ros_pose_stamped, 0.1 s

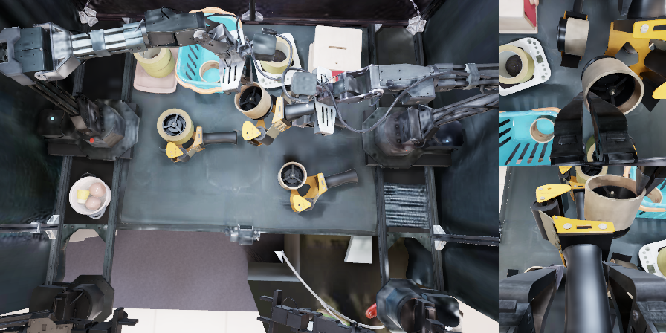R -13 -114 261, 0 58 -81, 100 0 0, 43. L 72 2 253, -7 -48 -88, -100 4 6, 4. Camera -280 -4 959, 18 0 -98, 3 -100 0
right_pose: {position: {x: -0.0133, y: -0.1137, z: 0.2610}, orientation: {x: -0.673, y: -0.673, z: -0.214, w: 0.218}}
right_gripper: {position: 0.0432}
left_pose: {position: {x: 0.0722, y: 0.0018, z: 0.2525}, orientation: {x: 0.675, y: -0.694, z: 0.149, w: 0.199}}
left_gripper: {position: 0.0037}

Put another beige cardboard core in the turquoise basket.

right_pose: {position: {x: -0.0119, y: -0.1145, z: 0.2604}, orientation: {x: -0.673, y: -0.674, z: -0.215, w: 0.215}}
right_gripper: {position: 0.0333}
left_pose: {position: {x: 0.0743, y: 0.0034, z: 0.2612}, orientation: {x: 0.677, y: -0.691, z: 0.154, w: 0.200}}
left_gripper: {position: 0.0000}
